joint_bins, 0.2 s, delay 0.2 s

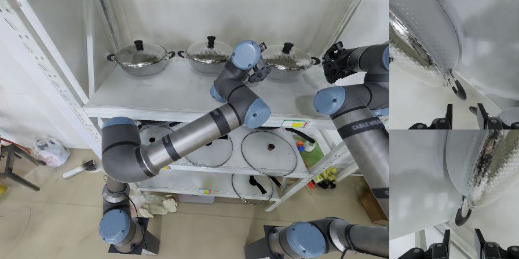R joints -78 -76 -87 -45 74 -115, 573 -478 927, 89 -9 -45, 43 51 75, 32. L joints 25 -68 50 -129 -48 111, 602 -159 922, 87 -29 -41, -6 75 -66, 32. Camera -121 45 1239, 66 4 -75, 6 -100 0

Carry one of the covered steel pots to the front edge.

125 118 130 135 130 125 94 133 139 117 126 124 131 94
